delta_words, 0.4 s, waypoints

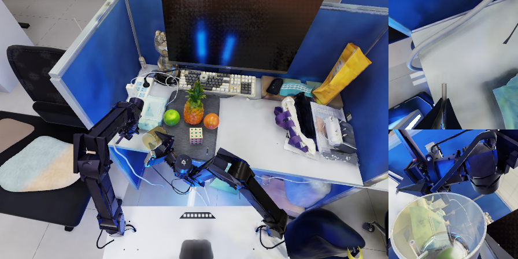R -161 776 450, -68 -17 71, 45 -86 23, 76. L -298 837 505, -35 93 14, 47 4 88, 5. Camera 902, 1 84 54, 100 -1 0

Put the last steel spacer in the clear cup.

R right 0 close 41 L right 25 up 72 near 67 tipaway 13 cw 11 tipright 21 close 5
